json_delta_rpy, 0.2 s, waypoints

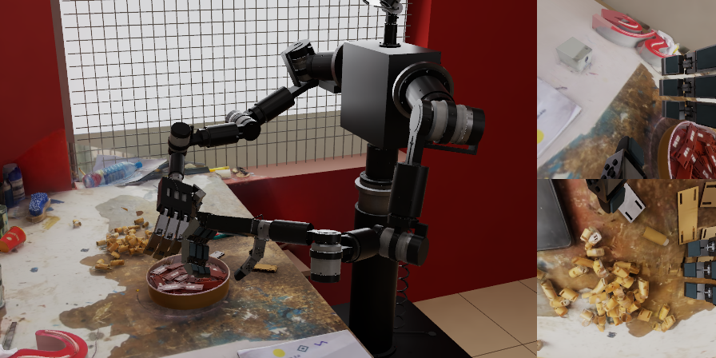R 607 -114 40, 25 -43 -87, -77 -63 9, 114, tips -112 -41 144, -159 -170 125, -136 -195 130, -108 -212 122. L 580 375 150, 25 32 -92, 96 -21 19, 58, tips -112 60 135, -120 128 137, -94 145 136, -70 163 128. Camera 938 1678 887, -32 -88 -34, -94 34 0

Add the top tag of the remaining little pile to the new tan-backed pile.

{"right": {"position": {"x": -7.3, "y": -3.9, "z": 0.0}, "rotation": {"roll": 0.0, "pitch": 0.1, "yaw": 2.5}, "thumb": {"thumb_x": 0.5, "thumb_y": -0.1, "thumb_z": 0.0}, "middle": {"middle_x": 0.7, "middle_y": 0.8, "middle_z": 0.4}, "ring": {"ring_x": 0.6, "ring_y": 0.8, "ring_z": 0.4}}, "left": {"position": {"x": 0.2, "y": 0.0, "z": 0.2}, "grip": 0.50, "thumb": {"thumb_x": -0.6, "thumb_y": 0.8, "thumb_z": -0.7}, "index": {"index_x": 0.1, "index_y": -0.1, "index_z": 0.0}, "middle": {"middle_x": -0.1, "middle_y": 0.2, "middle_z": 0.0}}}
